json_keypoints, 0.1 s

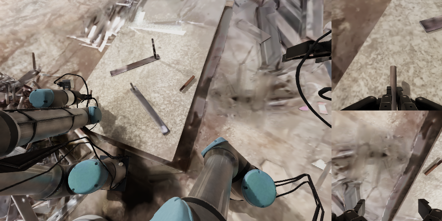R 371 -372 423, 47 -2 -88, 2 100 -1, 88. L 408 518 44, 47 4 -88, 9 -100 0, 11. Camera 60 -7 758, 37 6 -93, 6 -100 -5
{"right": {"points": [314.7, -370.2, 528.9, 370.5, -426.1, 423.7, 372.4, -318.6, 422.6]}, "left": {"points": [352.1, 513.6, 150.3, 409.4, 502.3, 44.3, 406.7, 533.5, 44.1]}}

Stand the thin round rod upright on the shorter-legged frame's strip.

{"right": {"points": [314.7, -370.2, 528.9, 370.5, -426.1, 423.7, 372.4, -318.5, 422.6]}, "left": {"points": [352.7, 513.7, 174.2, 409.8, 507.9, 68.3, 408.1, 528.0, 68.2]}}
